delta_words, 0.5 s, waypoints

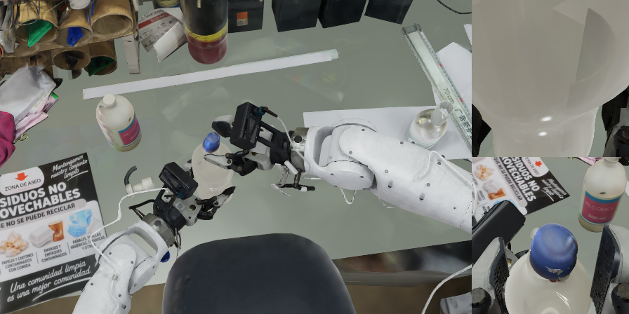R -41 941 423, -95 26 20, 21 -1 98, 55. L -41 1111 425, 66 10 74, 74 0 -67, 76. Camera 1230, 0 92 39, 100 0 0

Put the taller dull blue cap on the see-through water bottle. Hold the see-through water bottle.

R right 22 up 20 near 6 tipnear 1 tipright 4 open 1 L left 8 up 2 away 2 tipaway 1 tipleft 3 close 40
